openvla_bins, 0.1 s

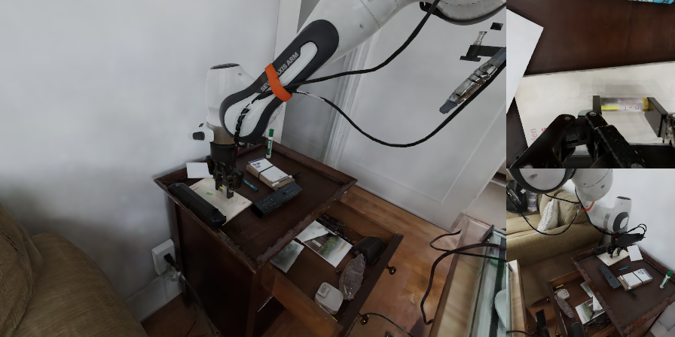R -85 65 719, -6 85 52, 69 41 -59, 49. Camera 732, 8 -84 -53

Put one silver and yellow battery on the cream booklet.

128 128 128 128 128 128 27
